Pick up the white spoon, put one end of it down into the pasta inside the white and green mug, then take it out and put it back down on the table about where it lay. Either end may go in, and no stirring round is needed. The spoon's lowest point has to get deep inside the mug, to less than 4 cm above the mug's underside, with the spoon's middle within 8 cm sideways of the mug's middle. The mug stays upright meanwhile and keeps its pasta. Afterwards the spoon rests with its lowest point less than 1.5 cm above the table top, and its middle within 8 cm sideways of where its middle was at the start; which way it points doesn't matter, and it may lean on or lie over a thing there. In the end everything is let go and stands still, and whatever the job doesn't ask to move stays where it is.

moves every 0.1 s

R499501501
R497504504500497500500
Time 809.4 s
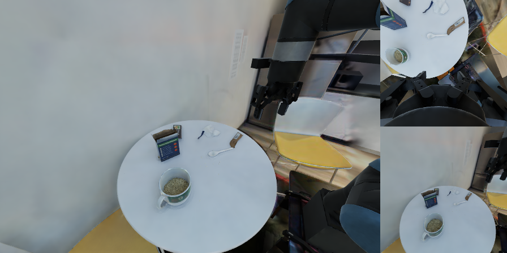C534 R563555339499600498596502527085

R494508509500493500500
R490514516500487500500
R486521522500482500500
R483528527500477500500
R480535532500472500500
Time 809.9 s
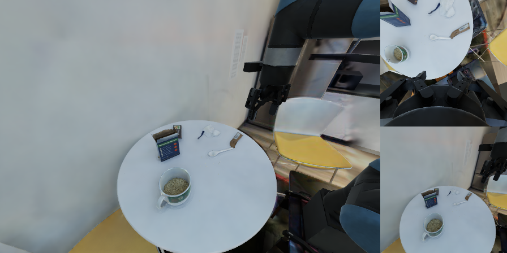C534 R559559344499600499591502540085

R478541536500468500500
R477547539500464500500
R476553541501461500500
R476558542501458500500
R477563541501457499500
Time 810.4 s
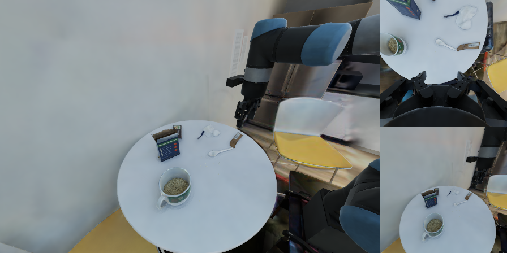C534 R552572356498600499570502571085

R478567540500455499500
R479570538500455499500
R481572535500454499500
R483572531500455499500
R486572528500456500500
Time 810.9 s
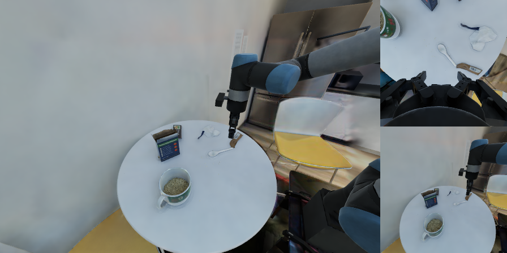C534 R545592368499600500530500595085

R488570524500457500500
R491567520500459500500
R493563517500462499500
R495558513500466499500
R496552510500470499500
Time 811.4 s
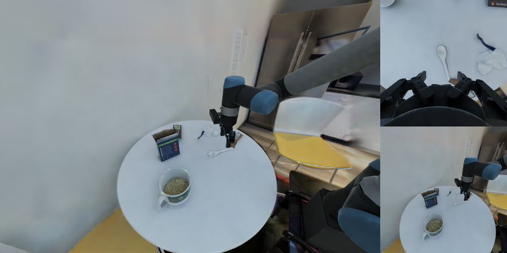C534 R542611375499600500488500599085

R498545507500474499500
R499536505500479499500
R500527502500485499500
R501518501499491499500
R502512499499495499500
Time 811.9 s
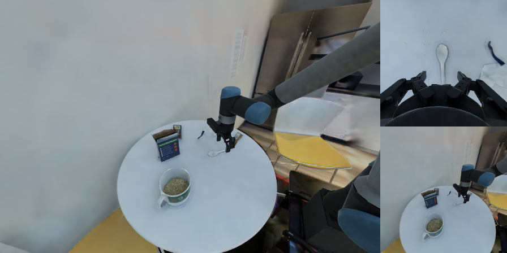C534 R541620377500600501469499595085

R502508498
R502505498
R502504498
R502503498
R502503498
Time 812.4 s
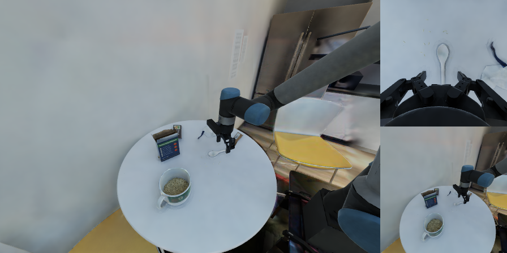C534 R541622377500600500467500594085

R502502499
R501501499
hold
hold
hold
R501502502500499501460
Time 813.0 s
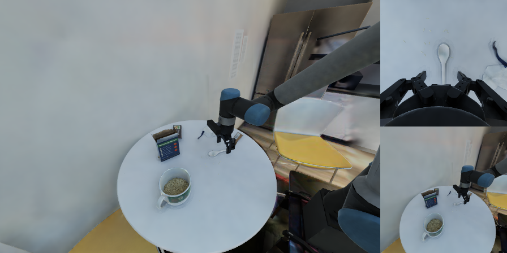C534 R541622376500600500467500594085

R501503503500499501460
R501505503500499501460
R501504503
R501504503500499500460
R501504503500499500469
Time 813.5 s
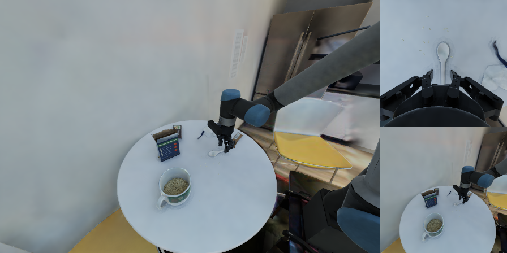C534 R542623377500600500466500594046

R501504503500499500483
R501504503500499500485
R500504503500499500490
R500504502
R500504502
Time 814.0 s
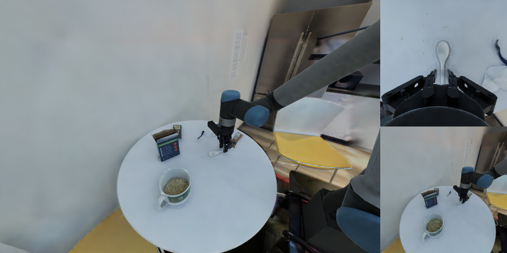C534 R542625378500600499465501594030

R499503501
R499503501
R499504501
R500504501
R500504501
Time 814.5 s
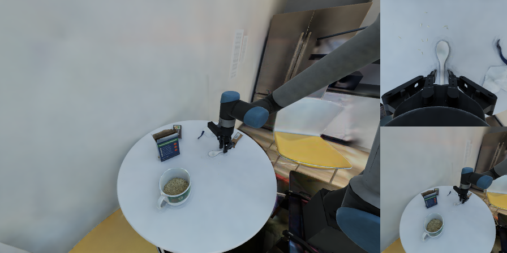C534 R542626378500600499465501594030

R500503500
R500503500
R499503500
R499504501
R499503501
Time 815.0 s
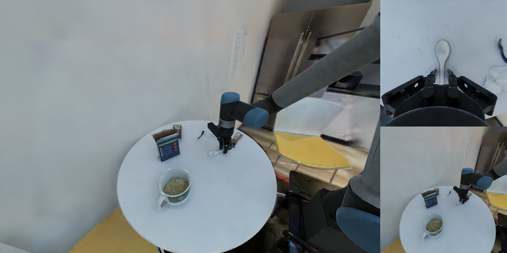C534 R542627378500600499465501594030

R499502501
hold
hold
hold
hold
R500500500501500500470
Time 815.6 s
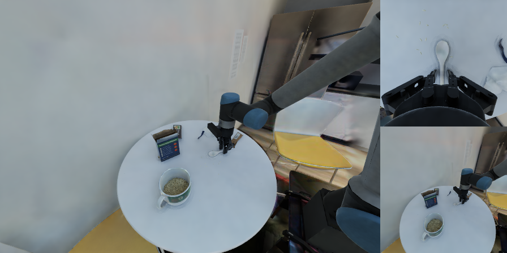C534 R542627378500600500465501594030

R500500500501500500470
R500500500500500500470
hold
R500500499500500500478
R500500499500500500489
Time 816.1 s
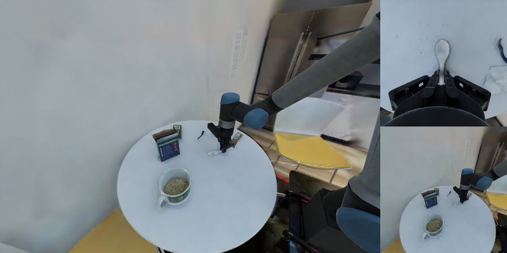C534 R542627378500600500465500594011

R500500499500500500488
R500500499500500500488
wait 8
R497488496
R495476493
R485462482501500496490
R475452472504500491490
R467447463506500485490
R461446456508500480490
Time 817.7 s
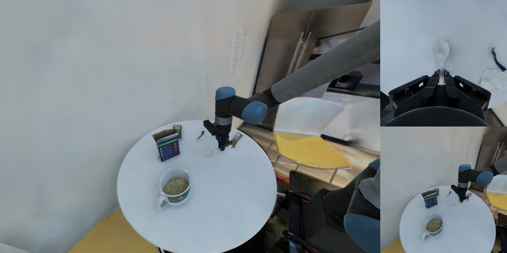C534 R537618372507600502465501594011

R458446452510500476490
R456447450511499474490
R455447449512499473490
R455448449512499473490
R455448448512499472490
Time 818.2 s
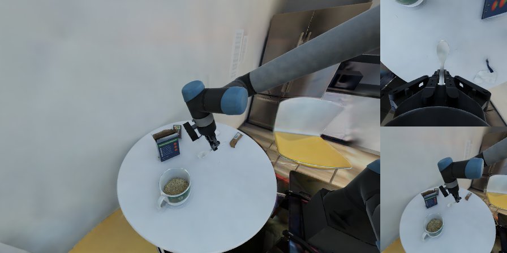C534 R524603358533594512465501594011

R455448448512499472490
R455448448511500472490
R455448447511500472490
R455448447511500472490
R455448447511499473490
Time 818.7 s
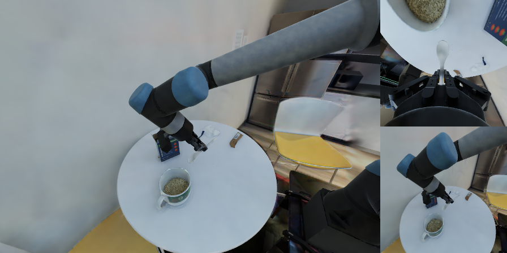C534 R511588342559578521466501594011

R459453451509499478490
R463458456507499483490
R474470468505499489490
R483480479503500493490
R491489488502500496490
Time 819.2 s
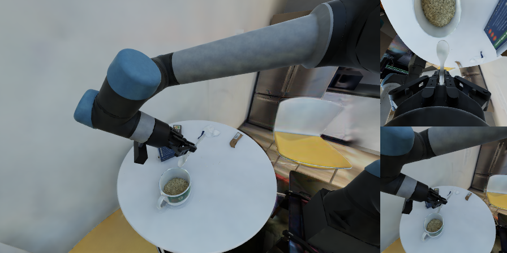C534 R501577331571565526465500594011

R495494494
R498497497
R499498499
R499499499
hold
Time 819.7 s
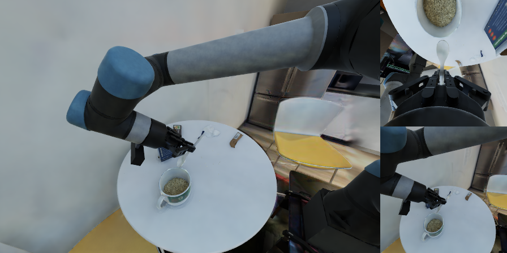C534 R500576330572564527465500594011

hold
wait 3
R498506498
R495510496500500499490
R493515494501500498490
R491518493501500497490
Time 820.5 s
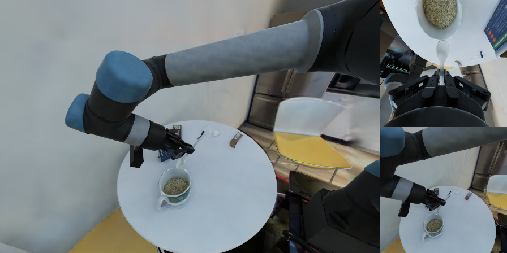C534 R499577329572563527465500594011

R490520492501500496490
R490519492501500496490
R491520492501500496490
R491520493502500496490
R491521493502500496490
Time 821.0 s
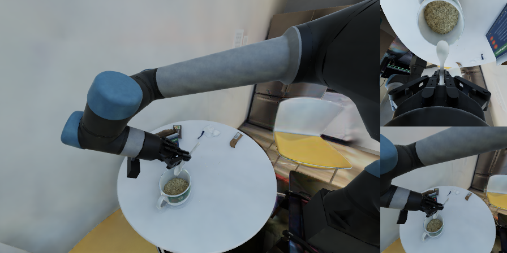C534 R496583327575560528465500594011

R491521493502500496490
R492522493502500496490
R492521494502500496490
R493521495501500496490
R493522495501500496490
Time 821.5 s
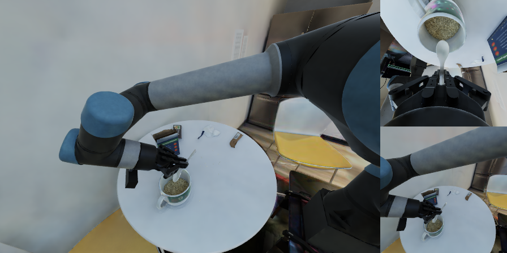C534 R494590325577556529465500594011

R494522496501500497490
R494523496501500497490
R494523496
R494522497501500497490
R495523497
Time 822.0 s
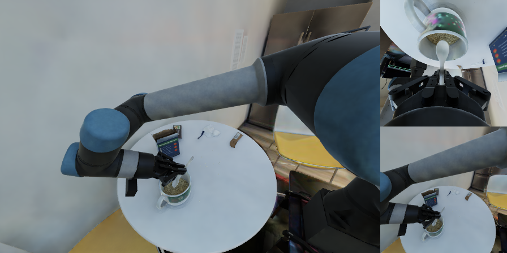C534 R492596324579554529465500594011

R496523498
R497524498
R497521499
R498518499
R499516499
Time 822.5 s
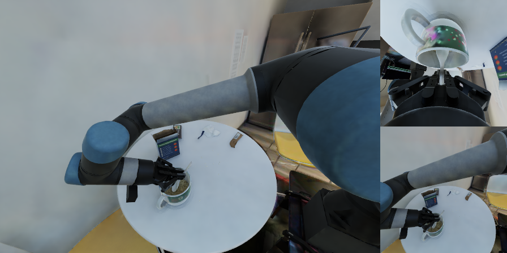C534 R491603323579553530465500594011

R500511499
R501508499
R503495500
R505484501
R510466505499500503490
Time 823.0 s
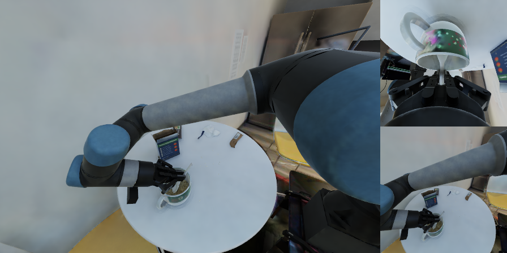C534 R491603323580553530465500594011

R514449508498500506490
R520440517496500511490
R524435525494500516490
R525440530493500518490
R526446533493501518490
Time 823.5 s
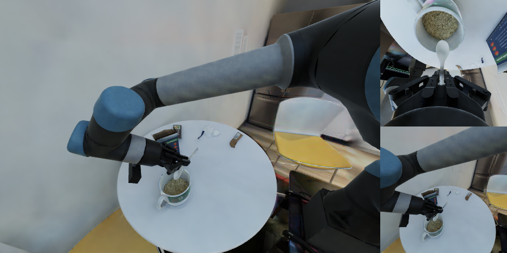C534 R496588328573563527464500593011

R520461526495501514490
R514473518497501509490
R509484511498500505490
R505491506
R503494504
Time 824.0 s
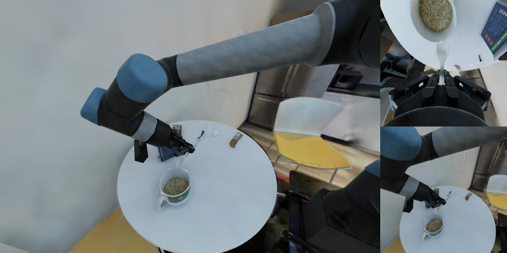C534 R500580333567570525465500594011

R502496502
R502497501
R501498501
hold
hold
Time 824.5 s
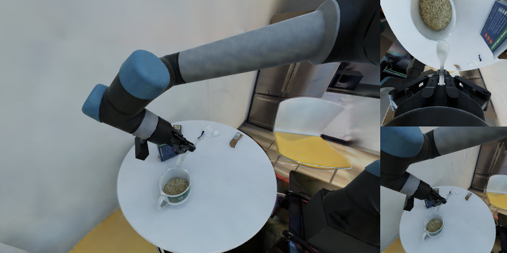C534 R500579334566571525465500594011

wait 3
R500503501500501501490
R503509507498502502490
R506518516495503504490
R511528526492504507490
R516538536489505511490
R522547545487506514490
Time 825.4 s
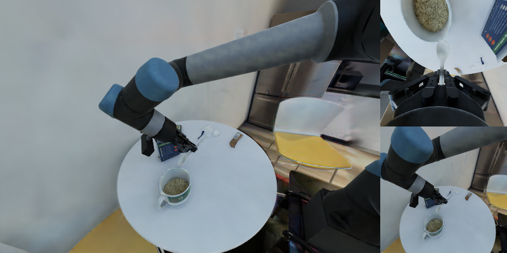C534 R503585339563575518468504595011

R528554552485506518490
R534559557484506521490
R539562560485505524490
R544561560486504527490
R548559558489503529490
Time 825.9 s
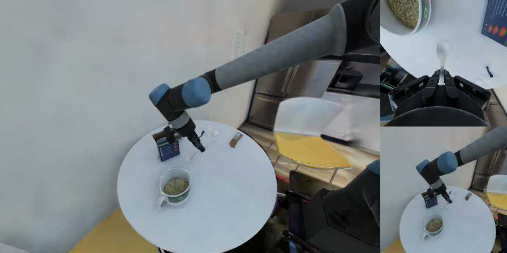C534 R513603356545589502472513595011

R551554555491501530490
R552549550494500529490
R552542544497499528490
R550535537500498526490
R547528530502497524490
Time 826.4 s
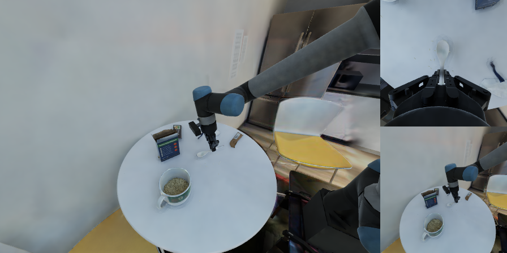C534 R528617371517598496469510594011

R541522523504497520490
R534516517504497516490
R525511512504498512490
R516506507503498508490
R509503504502499504490
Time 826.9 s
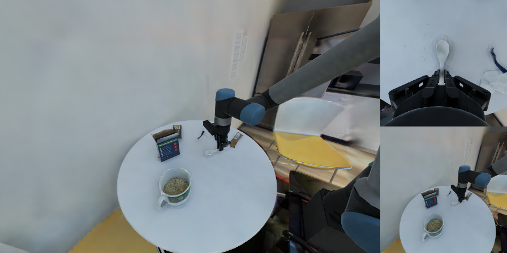C534 R538622376501600500465501594011

R505501502
R502501501
hold
hold
R500502500
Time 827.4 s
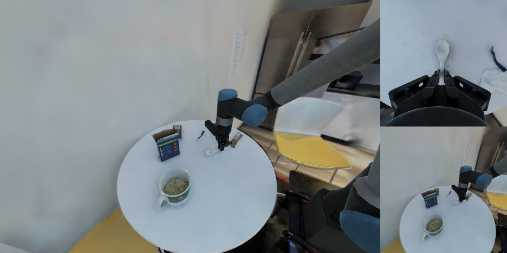C534 R538622376500600500465500594011

R500503500
R500505500
R500506499
R500507499
R500507499
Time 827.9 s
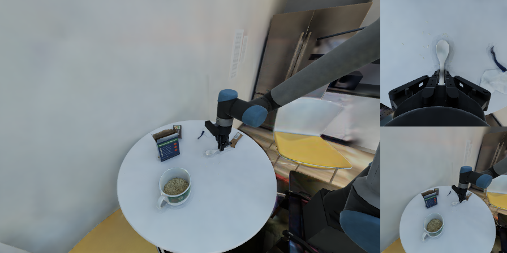C534 R538623377500600501465499594011

R500507499
R500507499
R500507499
R500506499
R500506499
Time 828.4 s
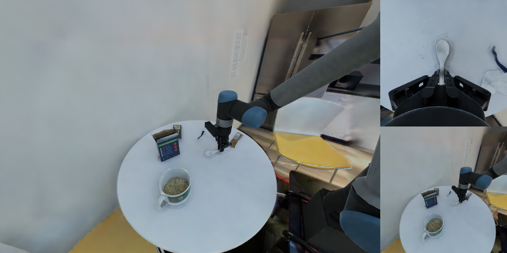C534 R538624377500600501465499594011

R500506499
R500507499
R500507499
R500507499
R500507499
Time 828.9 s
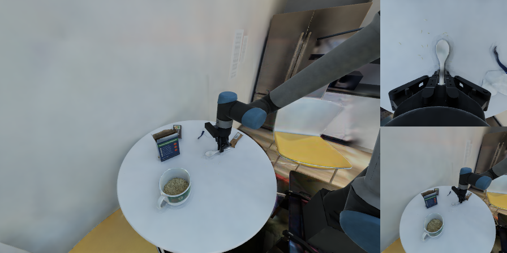C534 R538625377500600501465499594011

R500506499
R500505499
R500504499
R500503499
R500503499
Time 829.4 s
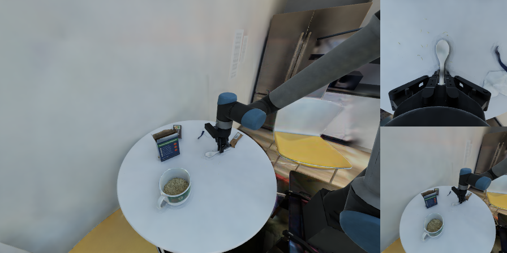C534 R538626376500600501465499594011

R500502499
hold
hold
hold
R500499500500500500522
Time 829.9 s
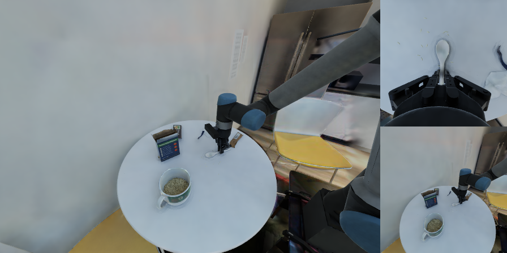C534 R539627376500600500465500594011

R500499500500500500522
R500499500500500501522
R500499500500500501522
R500499500500500501520
hold
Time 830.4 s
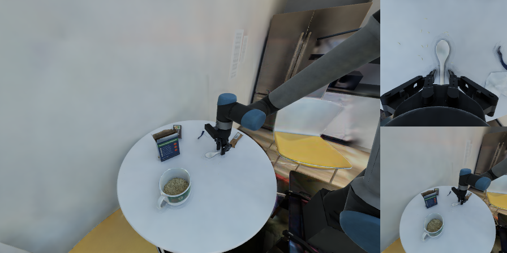C534 R538627376500600500465500594033

hold
hold
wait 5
R500489500500500499540
R500478500500500499540
R500459500500500499540
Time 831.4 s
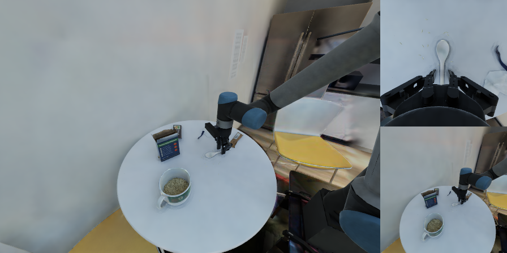C534 R539625376500600500465500594038

R499442501500500500540
R499431501500500500540
R499424500500500500528
R499440500500500500513
R499458500500500500511
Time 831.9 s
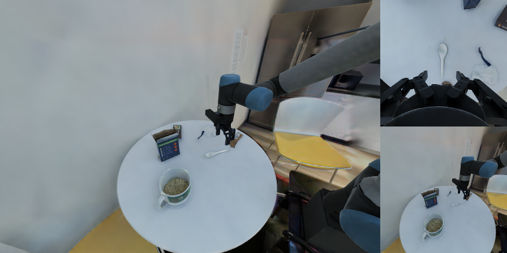C534 R539606376500600500465500594081

R499476500500500500507
R499487500
R499495500
hold
R499503500
